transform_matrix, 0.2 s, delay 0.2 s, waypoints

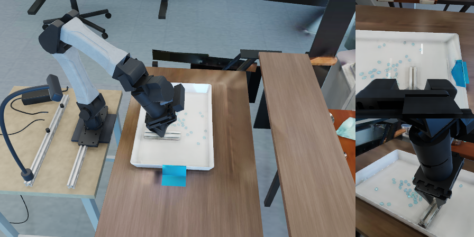R 265 -95 28, 50 1 -87, 1 -100 0, 17. Camera 354 -769 814, -3 68 -73, 100 6 1
matrix: 0.868 0.013 0.497 0.265 0.012 -1.000 0.006 -0.095 0.497 0.000 -0.868 0.028; gripper: 0.017

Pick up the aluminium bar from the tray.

matrix: 0.869 0.025 0.494 0.246 0.020 -1.000 0.016 -0.047 0.494 -0.004 -0.870 0.016; gripper: 0.000
